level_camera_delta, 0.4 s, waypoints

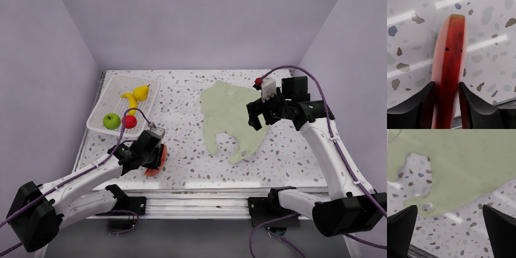R 252 622 412, -31 75 59, 84 -7 53, 87. L -161 786 293, 19 87 45, 96 -6 -28, 30. Camera 850, 0 87 50, 100 0 0

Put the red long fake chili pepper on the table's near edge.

R500500500500500500501 L501521500500500500470
